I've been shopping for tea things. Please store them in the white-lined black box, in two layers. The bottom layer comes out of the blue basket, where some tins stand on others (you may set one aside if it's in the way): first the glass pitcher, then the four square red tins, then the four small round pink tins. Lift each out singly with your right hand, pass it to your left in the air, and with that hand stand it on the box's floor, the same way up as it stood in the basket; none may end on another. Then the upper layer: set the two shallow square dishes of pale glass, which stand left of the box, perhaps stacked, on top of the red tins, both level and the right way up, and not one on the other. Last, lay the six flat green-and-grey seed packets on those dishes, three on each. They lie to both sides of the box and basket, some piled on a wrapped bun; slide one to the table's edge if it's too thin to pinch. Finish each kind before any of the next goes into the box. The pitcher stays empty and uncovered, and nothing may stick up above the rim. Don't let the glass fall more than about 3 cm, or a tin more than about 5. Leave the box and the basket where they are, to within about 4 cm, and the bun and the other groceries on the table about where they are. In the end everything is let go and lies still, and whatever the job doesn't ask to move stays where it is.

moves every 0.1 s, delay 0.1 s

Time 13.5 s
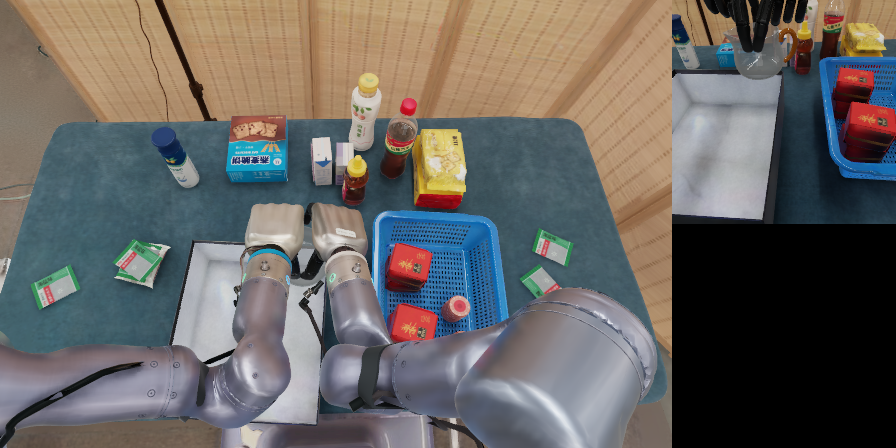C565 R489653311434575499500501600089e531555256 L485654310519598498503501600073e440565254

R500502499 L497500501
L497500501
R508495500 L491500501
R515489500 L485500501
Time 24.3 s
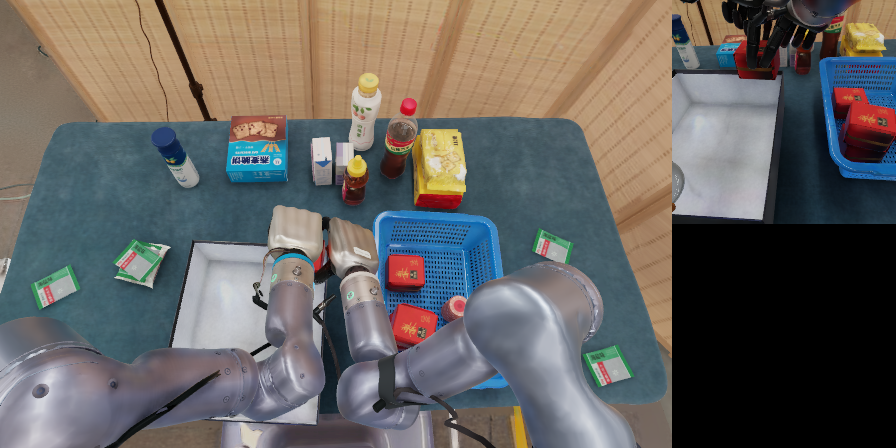C565 R492661310423563509511499599069e539573268 L487661311498600498513502599068e456564252

L500501500500500500460
L500500500500500500460
L500500500500500500460
hold
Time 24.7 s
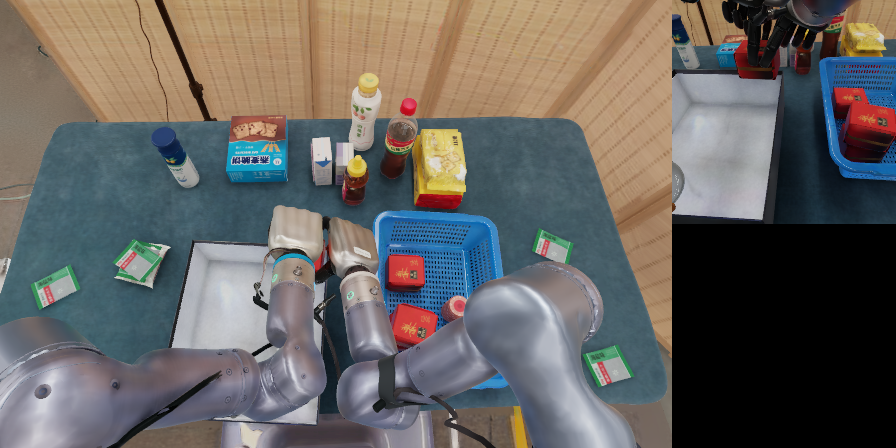C565 R492661310423563509511499599069e539573268 L487661311498600499513502599069e456565252

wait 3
R499500500500499501524
R499500500500499501524
R500500499500500500519
R502502498499500499505
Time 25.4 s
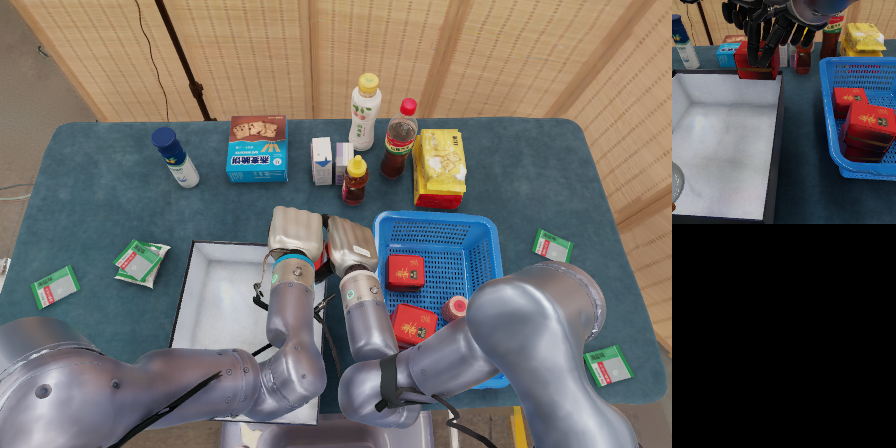C565 R491660311422562509511499599080e540573268 L487661311498600498513502599069e457565252

R501502498
R501502499
R501502500
R509497499 L494500502
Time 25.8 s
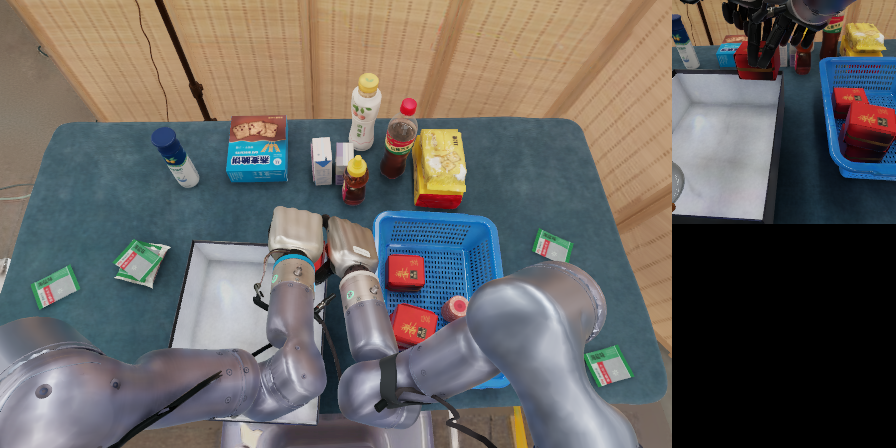C565 R491661310422562509510499599081e540573268 L487661311498600498513502599069e456564252

R517492498 L487500502
R524488498500495500500 L477500503
R527486498500489500500 L473500503
R530488496500485500500 L471502502500498500490
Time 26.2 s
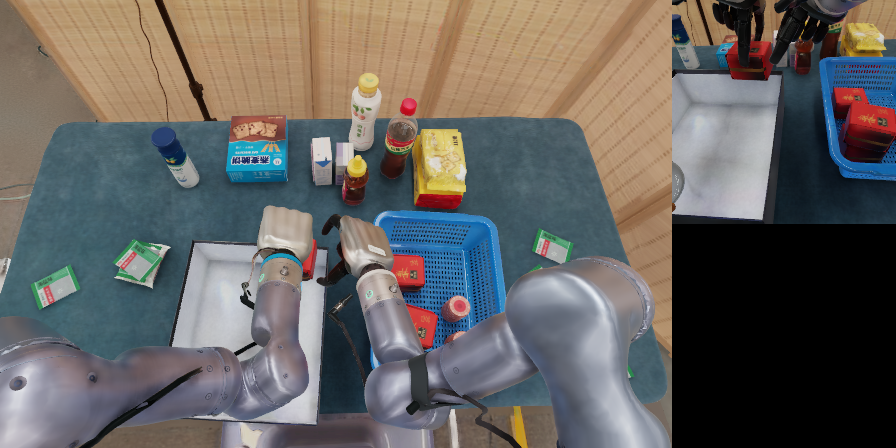C565 R498657309422563504504500600081e549568267 L481662311499600498513502599069e452564253

R529490494500482500500 L471503500
R530492491499482499500 L471505499
R531493490499482499500 L471506499
R530496487499482499500 L471508498
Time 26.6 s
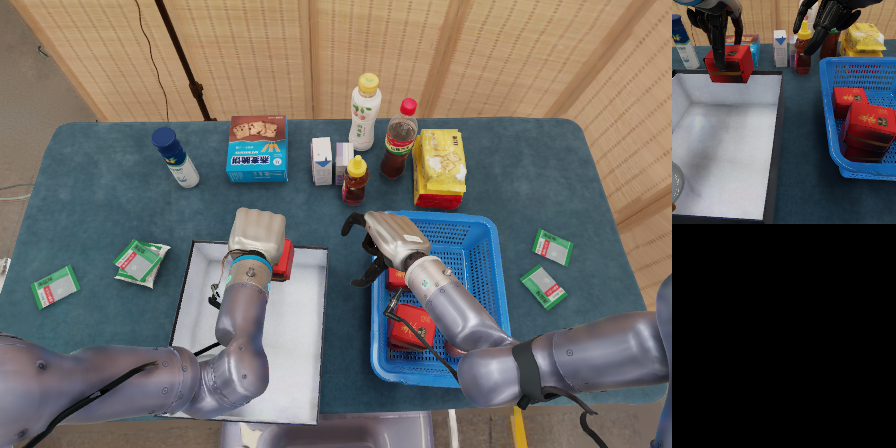C565 R509653306423562484479500598081e571561262 L470663311499600498512502599069e444564254

R532498488500482498500 L471509498501498501490
R531500487500481498500 L473512497
R532502487501481498500 L475513496
R531506486501481497500 L476516494
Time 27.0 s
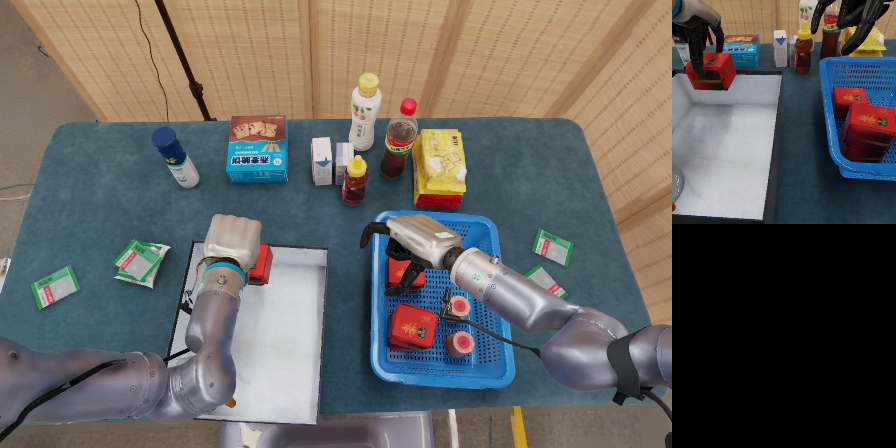C565 R520651301429560464455501589081e588560252 L460667310499600499511501599069e437567254

R530507485502480496500 L477518494500498500490
R529510485502479496500 L479520494
R526512485502479497500 L481521495
R521514486501480498500 L484523495
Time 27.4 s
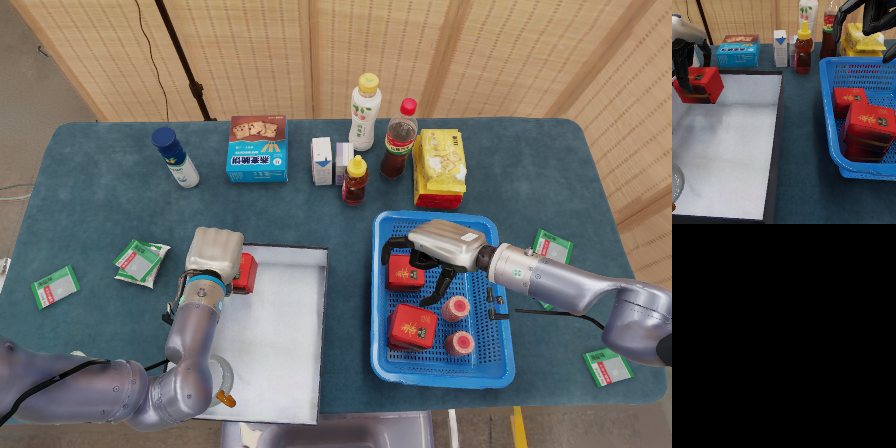C565 R531653296442562447434502575081e594563249 L452675307499600499510501600069e431573255

R517514487500480499500 L486524496
R513517489500480499500 L489525497500499501490
R510517490500482499500 L492523498
R505511493500489500500 L496515499
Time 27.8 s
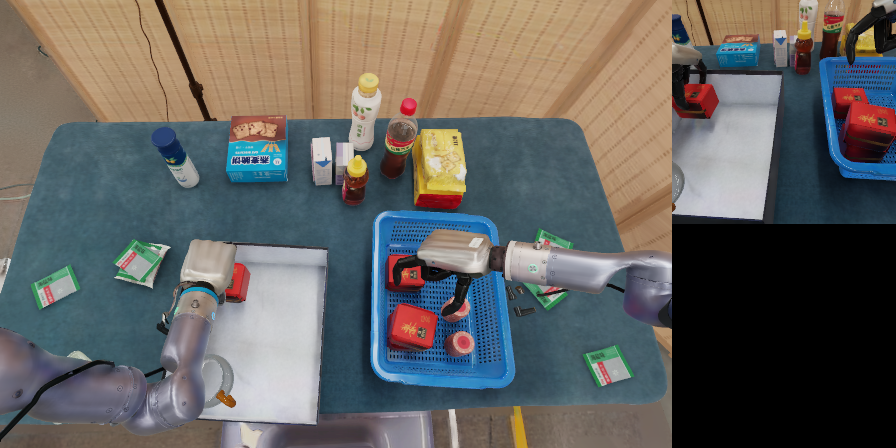C565 R538659292459563434416503554081e593571254 L448684306499600499509501600069e429582256

R503511496500491500500 L497512500
R503512498500490500500 L497511501
R502512498500491500500 L497511500500499500490
R500509498500493500500 L498509500
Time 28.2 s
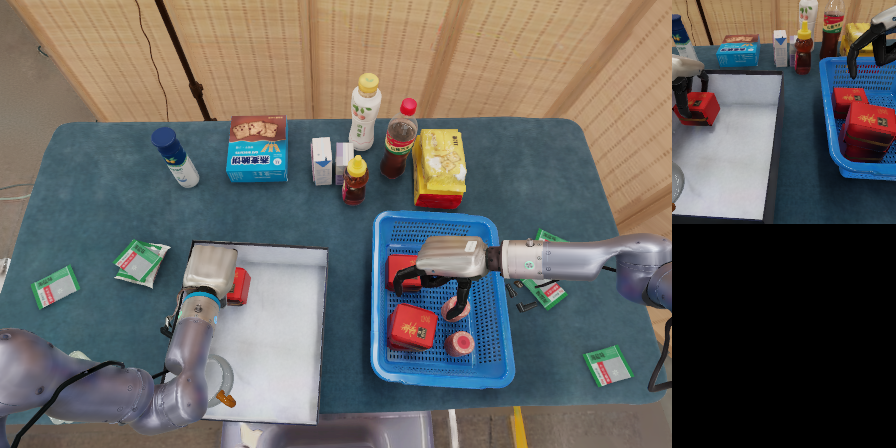C565 R540664290469563429409503542081e591579259 L447690306499600499509502600069e429587257

R500508499500495500500 L499508501
R500508499500495500500 L499508501
R500505499499496499500 L499505501
R500505500 L499505501
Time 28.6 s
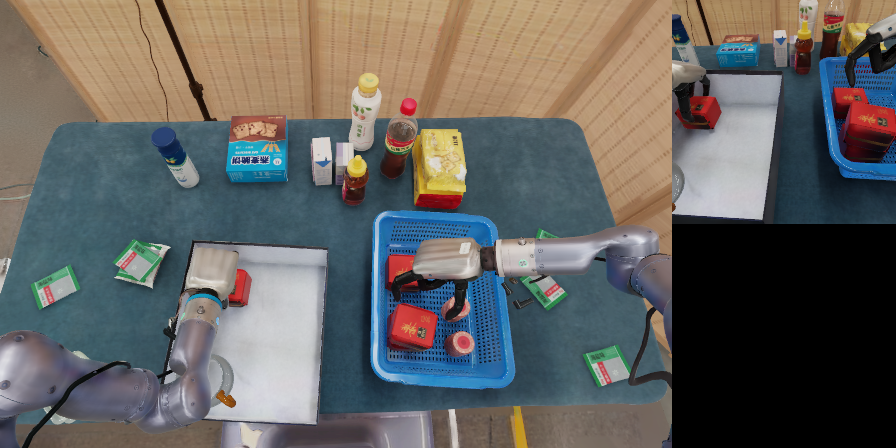C565 R540667289475562426406503535081e589584261 L447693306499600499509502600069e429591257

R499506501 L499507502
R500506500 L498506501
R501504500 L498503500
R501502501 L498501500
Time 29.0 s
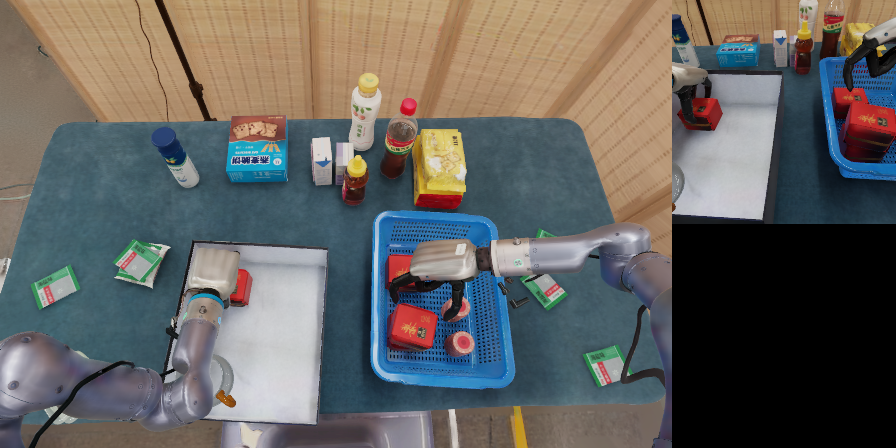C565 R539668290476562426406503534081e588586262 L447695307499600499509501600069e429592257

L498501499
L498501499
L498501499
L498501500
L498501500
L498501500
L498501499
L498501499
L498501500
L498501500
L498501499
R500508500501500500508 L498501499500499501521
R501517499501500500508 L498501499500499501521
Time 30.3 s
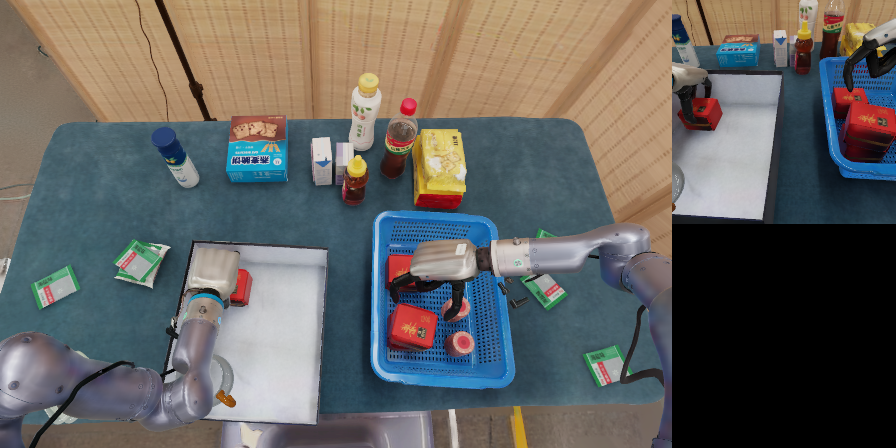C565 R540670290476563426406504534084e588588262 L447695307499600499508501600069e429592257

R501519499499501501505 L498492499499500500517
R500517500 L501482500500501500506
R499513499 L501474502
R499509499 L502474501
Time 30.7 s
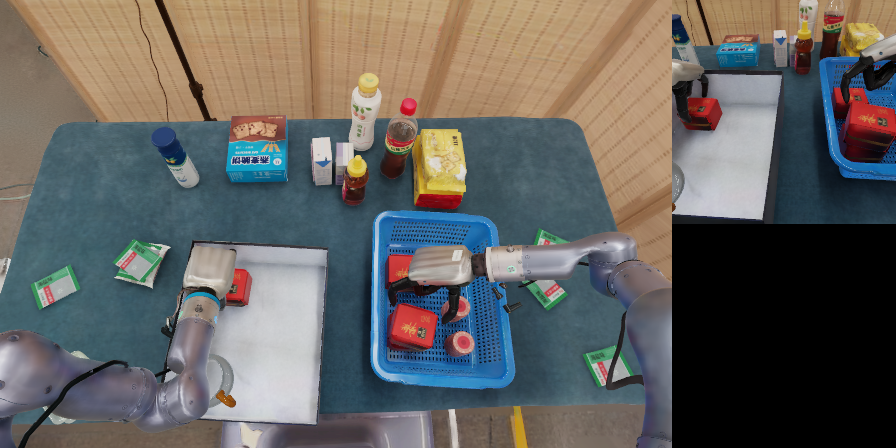C565 R540677290475562426406503534086e587594262 L446689306498600498508502600079e429587257

R499506500 L502480501
R499505500 L502484500
R500504499 L502486499
R500504499 L502487500
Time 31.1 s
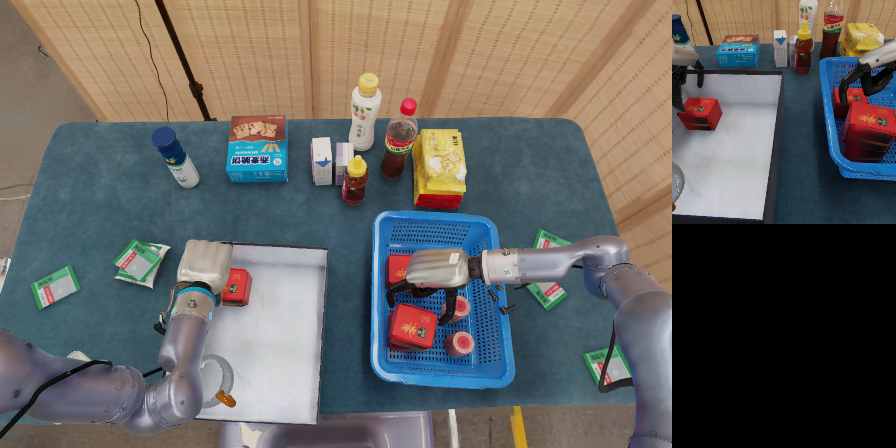C565 R540679290475562426406503534086e587597262 L446683306498600499508501600079e428581256

R500503500 L503490500
L502491500
L502492499
L502492499
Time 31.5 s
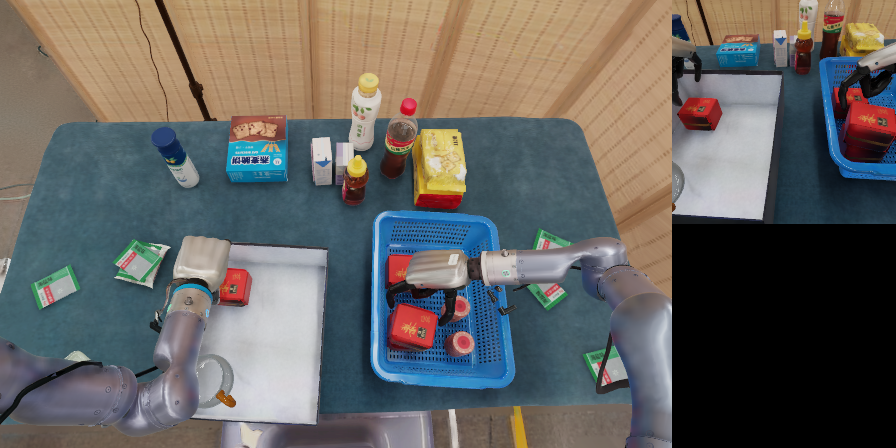C565 R540680290475562426406503534086e587598262 L446679306498600499508501600079e428577255

L503492499
L503493500
L502496500
L502499499
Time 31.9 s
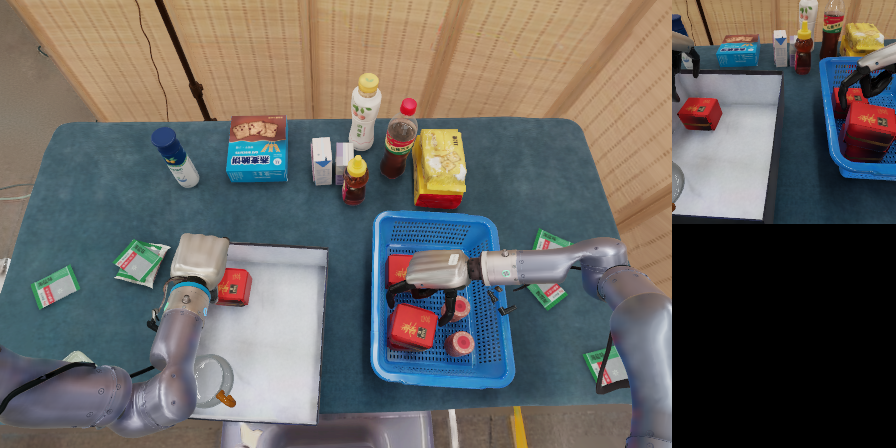C565 R540680290475562426406503534086e587598262 L446677306498600499508501600079e427575255

L502500499
L502500499
L502500499
L502500500
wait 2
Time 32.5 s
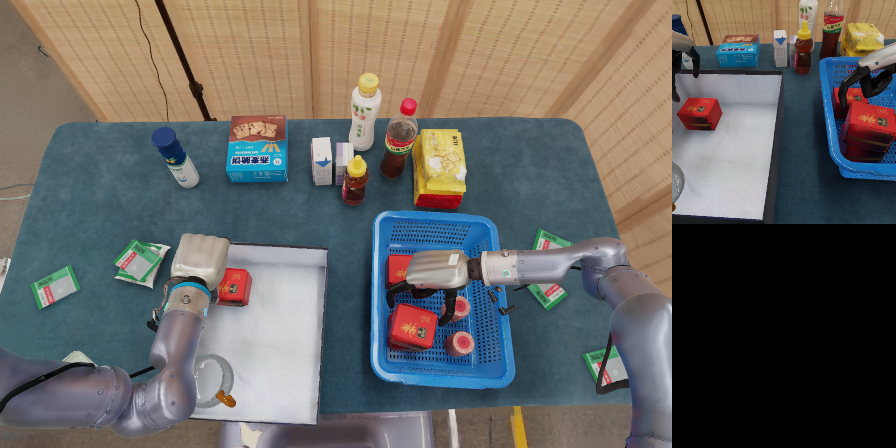C565 R540680290475562426406503534086e587598262 L446676306498600499508501600079e428574255

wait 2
R500500500500500500460 L504492500500498500511
R500500500500500500460 L507484500500497500511
R500494500500500500460 L513479501500495499507
R500487500500500500460 L515480501500494500500
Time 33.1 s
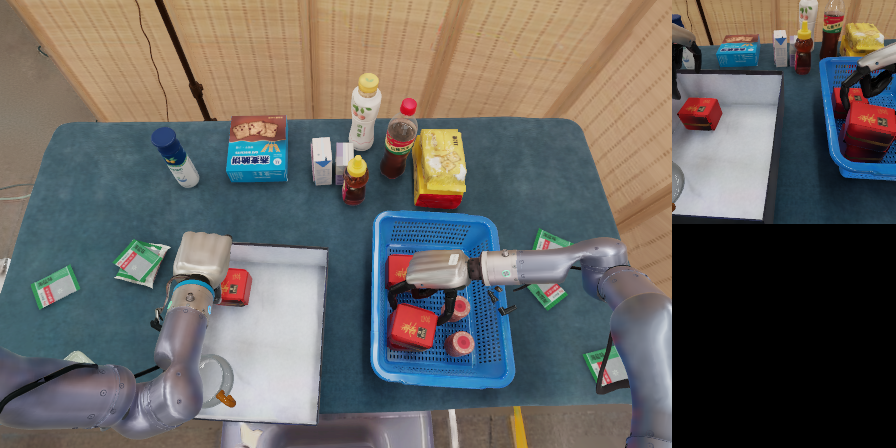C565 R540680289475562426406503535076e587595262 L449672306498600498504502600086e431571255

R497475503501505500460 L519482501500494500500
R494466506501510500490 L519483502501493500500
R488464513501513500490 L518485503501493499500
R484467518501513500490 L516489501500494500500
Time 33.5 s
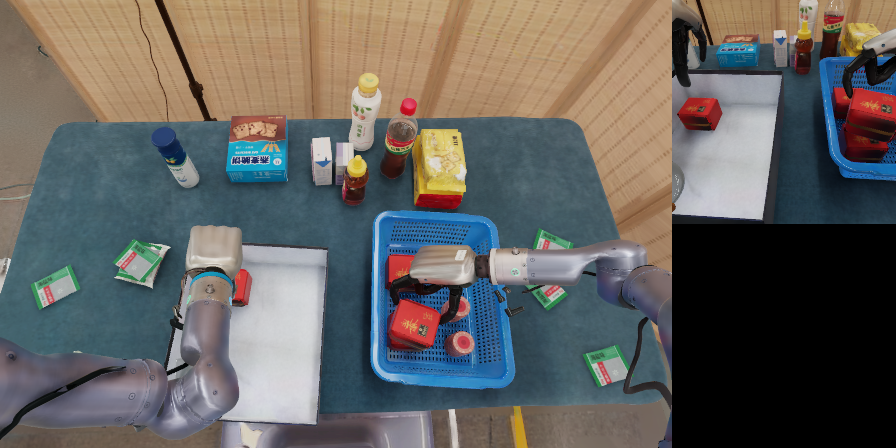C565 R539671290468562428410504543076e590585260 L456666306499600498495502600086e438567254

R483472517501511501490 L513491501500495500500
R480477519501511501490 L514492501500495500500
R476481521501511500490 L514492501500495500500
R475482521501511500490 L515492501501495499500
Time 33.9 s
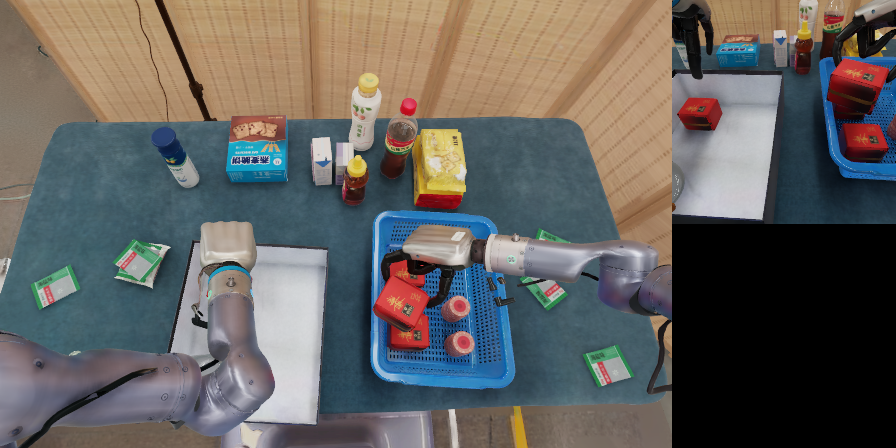C565 R530661298456562436420504560076e589573258 L462662306499600497487503599086e445565254

R473486522501511501490 L514492501501494500500
R471489522500511501490 L514492501500494500500
R471490520500510501490 L515493501500495500500
R469493519501510501490 L515493501500495500500
